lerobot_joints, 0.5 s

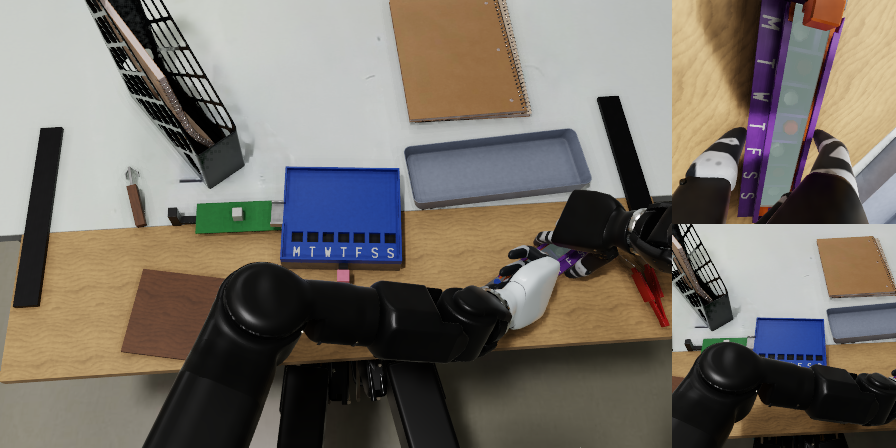R joints -84 -51 128 18 -7 -9 -9, 480 -275 10, 11 11 -99, 70 70 16, 53, tips 10 32 210, 15 100 204, -3 54 137, -25 64 135, -47 75 135. L joints -79 -4 -94 20 67 -3 -27, 421 -186 38, 41 3 -91, 9 -100 0, 8, tips 9 63 194, 17 125 183, 25 88 133, 47 95 126, 69 106 120. Camera 119 51 891, 42 0 -91, -1 -100 0
{"right_j1.pos": -84.1, "right_j2.pos": -50.5, "right_j3.pos": 128.0, "right_j4.pos": 18.3, "right_j5.pos": -6.9, "right_j6.pos": -8.7, "right_j7.pos": -8.5, "right_grip.pos": 55, "right_thumb_x.pos": 10.5, "right_thumb_y.pos": 32.3, "right_thumb_z.pos": 210.2, "right_index_x.pos": 15.4, "right_index_y.pos": 99.5, "right_index_z.pos": 203.6, "right_middle_x.pos": -2.6, "right_middle_y.pos": 54.5, "right_middle_z.pos": 137.4, "right_ring_x.pos": -25.4, "right_ring_y.pos": 63.6, "right_ring_z.pos": 135.4, "right_little_x.pos": -47.4, "right_little_y.pos": 74.8, "right_little_z.pos": 135.2, "left_j1.pos": -79.4, "left_j2.pos": -3.8, "left_j3.pos": -94.1, "left_j4.pos": 20.1, "left_j5.pos": 66.9, "left_j6.pos": -2.8, "left_j7.pos": -27.2, "left_grip.pos": 9, "left_thumb_x.pos": 9.4, "left_thumb_y.pos": 62.7, "left_thumb_z.pos": 194.0, "left_index_x.pos": 16.8, "left_index_y.pos": 124.9, "left_index_z.pos": 183.2, "left_middle_x.pos": 25.2, "left_middle_y.pos": 88.3, "left_middle_z.pos": 133.3, "left_ring_x.pos": 47.0, "left_ring_y.pos": 95.1, "left_ring_z.pos": 125.8, "left_little_x.pos": 68.8, "left_little_y.pos": 106.4, "left_little_z.pos": 120.1}

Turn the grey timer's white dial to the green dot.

{"right_j1.pos": -83.9, "right_j2.pos": -50.8, "right_j3.pos": 127.8, "right_j4.pos": 18.8, "right_j5.pos": -7.3, "right_j6.pos": -9.2, "right_j7.pos": -9.5, "right_grip.pos": 59, "right_thumb_x.pos": 10.3, "right_thumb_y.pos": 33.0, "right_thumb_z.pos": 210.3, "right_index_x.pos": 15.3, "right_index_y.pos": 99.0, "right_index_z.pos": 203.6, "right_middle_x.pos": -2.6, "right_middle_y.pos": 54.5, "right_middle_z.pos": 137.4, "right_ring_x.pos": -25.4, "right_ring_y.pos": 63.6, "right_ring_z.pos": 135.4, "right_little_x.pos": -47.4, "right_little_y.pos": 74.8, "right_little_z.pos": 135.2, "left_j1.pos": -79.4, "left_j2.pos": -3.8, "left_j3.pos": -94.2, "left_j4.pos": 19.9, "left_j5.pos": 66.8, "left_j6.pos": -2.5, "left_j7.pos": -27.1, "left_grip.pos": 18, "left_thumb_x.pos": 9.3, "left_thumb_y.pos": 62.3, "left_thumb_z.pos": 193.9, "left_index_x.pos": 16.8, "left_index_y.pos": 125.1, "left_index_z.pos": 183.3, "left_middle_x.pos": 25.2, "left_middle_y.pos": 88.3, "left_middle_z.pos": 133.3, "left_ring_x.pos": 47.0, "left_ring_y.pos": 95.1, "left_ring_z.pos": 125.7, "left_little_x.pos": 68.8, "left_little_y.pos": 106.4, "left_little_z.pos": 120.1}
